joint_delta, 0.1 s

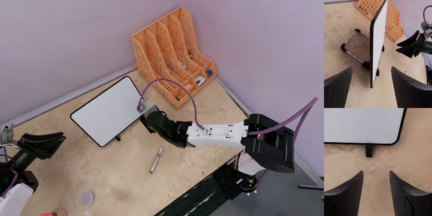R joints 38 99 53 12 24 10, 395 -87 76, 84 13 -52, 20 -98 8, 39. L joints 15 123 75 51 80 -41, 488 261 165, 43 -90 0, -71 -34 62, 60. Camera 138 -2 740, 37 -22 -90, -53 -85 -1

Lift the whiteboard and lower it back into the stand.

R504491500515490531501 L501497500496500503501
